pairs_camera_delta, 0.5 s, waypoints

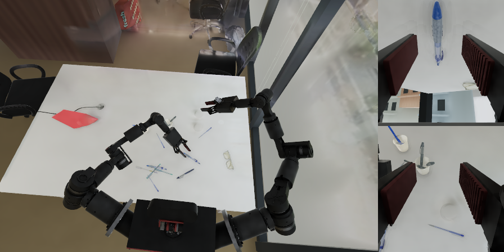R 99 -119 1217, -65 -1 76, 52 -74 43, 47. L -17 192 1416, 55 70 46, 56 -72 41, 48. Camera 1367, 2 -48 -88

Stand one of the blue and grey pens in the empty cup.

R: position x=+1 y=-2 z=+0 rotation rx=-0.1 ry=+0.1 rz=+0.0 grip=+2 | L: position x=-2 y=+0 z=+2 rotation rx=+0.0 ry=+0.1 rz=-0.1 grip=-21
